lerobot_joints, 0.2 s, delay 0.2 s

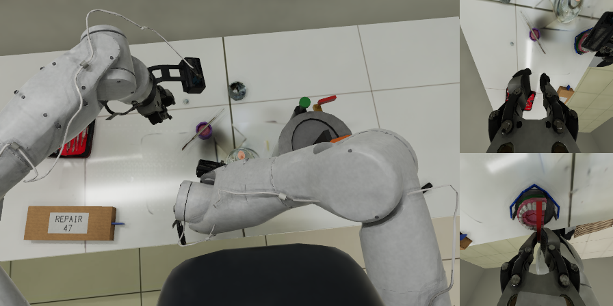R joints 30 -100 -44 -99 135 41 -16, 272 44 62, 0 0 -100, -26 -97 0, 7. L joints -23 -61 20 -75 -8 -40 -65, 501 121 225, 3 -21 -98, -99 -14 0, 15. Camera 188 6 993, 26 -3 -97, -10 -100 0
{"right_j1.pos": 29.9, "right_j2.pos": -100.5, "right_j3.pos": -43.9, "right_j4.pos": -99.3, "right_j5.pos": 135.2, "right_j6.pos": 41.2, "right_j7.pos": -16.3, "right_grip.pos": 6, "left_j1.pos": -22.8, "left_j2.pos": -60.9, "left_j3.pos": 19.7, "left_j4.pos": -75.1, "left_j5.pos": -7.6, "left_j6.pos": -39.6, "left_j7.pos": -64.6, "left_grip.pos": 13}

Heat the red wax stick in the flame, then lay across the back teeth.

{"right_j1.pos": 28.4, "right_j2.pos": -101.0, "right_j3.pos": -44.8, "right_j4.pos": -98.6, "right_j5.pos": 134.4, "right_j6.pos": 40.4, "right_j7.pos": -16.4, "right_grip.pos": 1, "left_j1.pos": -22.8, "left_j2.pos": -60.9, "left_j3.pos": 19.7, "left_j4.pos": -75.1, "left_j5.pos": -7.6, "left_j6.pos": -39.6, "left_j7.pos": -64.6, "left_grip.pos": 13}
